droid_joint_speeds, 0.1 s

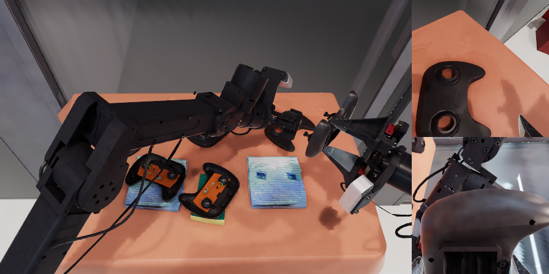R joints -15 83 15 75 -69 -85, 307 -222 210, 61 79 0, 1 -1 100, 65. L joints -43 141 110 -2 11 -12, 462 -176 85, 44 -69 -57, -68 -67 29, 81. Camera -38 -1 649, 62 0 -79, 0 -100 0

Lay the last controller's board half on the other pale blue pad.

[0.00, 0.00, 0.00, 0.00, 0.00, 0.00, 0.71, 0.10, -0.30, -0.43, 0.24, 0.55, -0.55, 0.01]
